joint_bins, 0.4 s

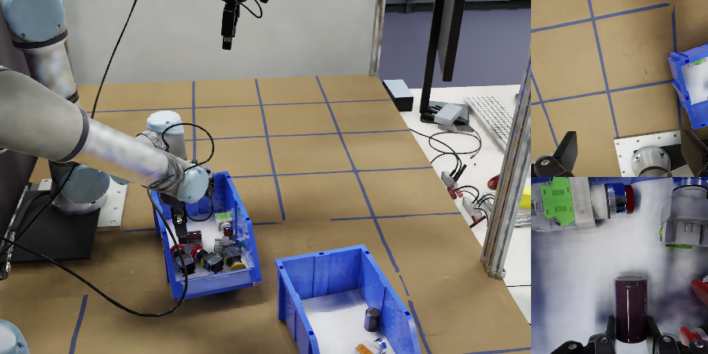R joints 138 -68 109 -133 -94 44, 288 134 53, 7 0 -100, 8 -100 0, 28. L joints -70 -84 -79 -113 94 30, 423 408 435, -11 4 -99, -15 -99 -2, 88. Camera 374 -1120 990, 8 85 -53, 100 -9 0

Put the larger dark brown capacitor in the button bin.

128 124 126 134 128 128 139 128 128 128 128 128 128 255
